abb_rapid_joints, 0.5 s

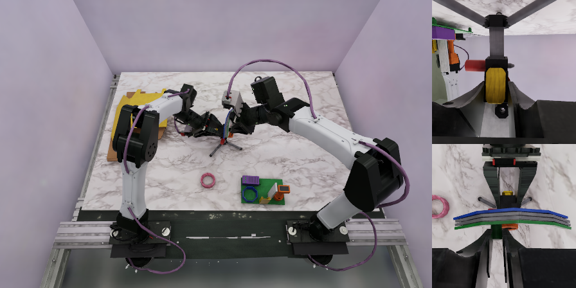R joints 32 94 75 -28 -29 -30, 324 -18 179, 23 73 -64, 96 -28 3, 14. L joints -19 126 92 -51 52 -94, 355 21 102, -21 -76 -61, 96 -28 2, 26. Camera -107 49 848, 48 -1 -88, -1 -100 0
T_ROB_R: MoveAbsJ [32.5,93.9,74.9,-27.5,-29.2,-30.0], vmax, fine, tool0;
T_ROB_R: g_MoveTo 14.0;
T_ROB_L: MoveAbsJ [-19.2,126.3,92.1,-51.2,51.6,-94.3], vmax, fine, tool0;
T_ROB_L: g_MoveTo 26.0;

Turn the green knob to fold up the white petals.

T_ROB_R: MoveAbsJ [32.9,92.8,72.6,-26.3,-29.7,-28.0], vmax, fine, tool0;
T_ROB_R: g_MoveTo 0.0;
T_ROB_L: MoveAbsJ [-19.3,126.4,92.3,-51.3,51.8,-94.0], vmax, fine, tool0;
T_ROB_L: g_MoveTo 0.0;
